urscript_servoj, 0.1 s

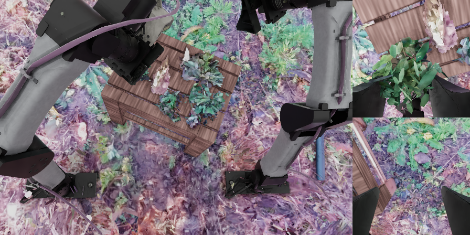R joints 3 114 141 -85 -27 -29, 410 -225 292, 44 48 -75, 66 -74 -9, 87. L joints -43 103 127 -90 -2 1, 257 77 295, 32 -25 -91, -69 -73 -4, 52. Camera -19 10 850, 27 -6 -96, -2 -100 6
servoj([0.0524, 1.9812, 2.4542, -1.4848, -0.4774, -0.5023]) # right
rq_move(1) # right
servoj([-0.7540, 1.7977, 2.2163, -1.5650, -0.0347, 0.0172]) # left
rq_move(102) # left

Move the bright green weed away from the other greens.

rq_move(0) # right
servoj([-0.7186, 1.7837, 2.0877, -1.5156, 0.0131, 0.0729]) # left
rq_move(221) # left
